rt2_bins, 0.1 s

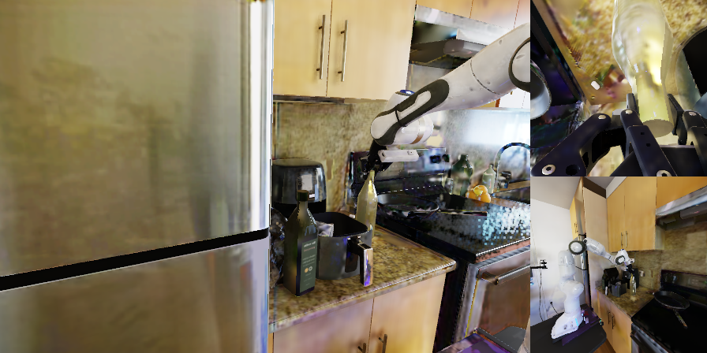R 642 -126 283, 43 -9 -90, 21 98 0, 32. Camera -168 653 507, 90 -37 -22, -38 -93 1

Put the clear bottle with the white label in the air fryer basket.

0 125 127 135 128 128 128 254
